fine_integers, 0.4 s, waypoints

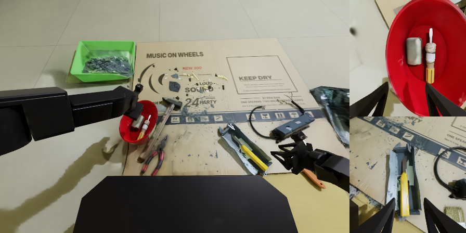R 402 -368 173, 56 36 -75, 54 -84 1, 43. L 579 223 163, 19 15 -97, -37 -90 -21, 55. Base. Camera 218 25 757, 50 0 -86, 0 -100 -1
40232,-36850,17268,-26526,-7854,-10139,4272,57928,22322,16292,-28849,5843,-2341,5460,0,0,0

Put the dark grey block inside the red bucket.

40319,-36806,17258,-26543,-7700,-10163,4380,57055,21068,20821,-28982,6109,-2428,5440,0,0,-5
